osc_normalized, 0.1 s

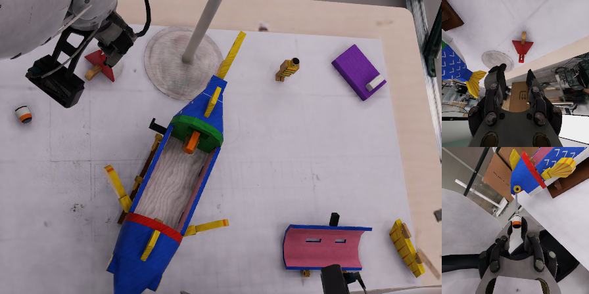R 94 -44 119, 29 94 -16, 65 -32 -69, 18. L 518 145 124, 14 -23 -96, 64 76 -8, 39. Camera 147 199 852, 26 -28 -92, -8 -96 27

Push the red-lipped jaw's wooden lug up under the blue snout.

[0.000, 0.000, 0.000, 0.000, 0.000, 0.000, 1.00, 0.014, 0.001, -0.014, 0.021, -0.029, -0.026, 0.34]
